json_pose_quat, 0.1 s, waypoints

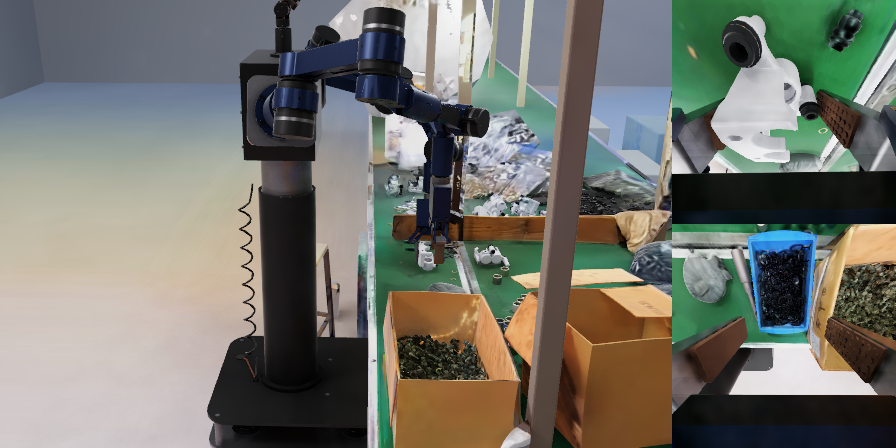R 344 -336 210, 0 0 -100, 0 -100 0, 75. L 368 84 23, -2 -32 -95, 100 -3 -1, 63. Base. Camera 167 -1904 860, -4 94 -34, 100 4 0
{"right": {"position": [0.344, -0.336, 0.210], "rotation": [0.000, -1.000, 0.000, 0.002], "gripper": 0.075}, "left": {"position": [0.368, 0.084, 0.023], "rotation": [0.111, 0.708, 0.688, -0.119], "gripper": 0.063}, "base": [0.000, 0.000, 0.000]}

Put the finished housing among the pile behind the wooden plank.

{"right": {"position": [0.343, -0.337, 0.210], "rotation": [0.000, -1.000, -0.001, 0.002]}, "left": {"position": [0.368, 0.084, 0.024], "rotation": [0.111, 0.710, 0.685, -0.119], "gripper": 0.022}}
